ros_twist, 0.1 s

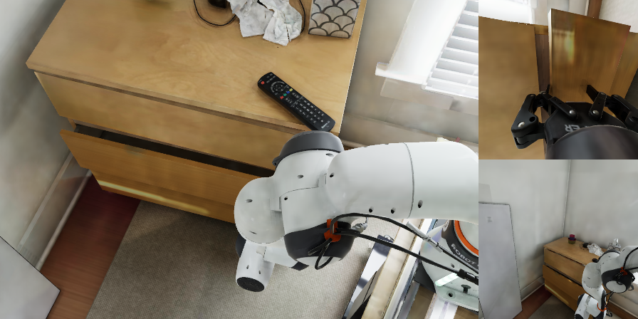R 435 -110 -322, 24 -90 -36, -8 35 -93, 88. Camera 207 504 963, 25 -44 -86, -87 -50 0

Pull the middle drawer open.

twist: {linear: {x: -0.023, y: 0.085, z: 0.004}, angular: {x: 0.24, y: 0.06, z: 0.01}}
gripper: {position: 0.088}
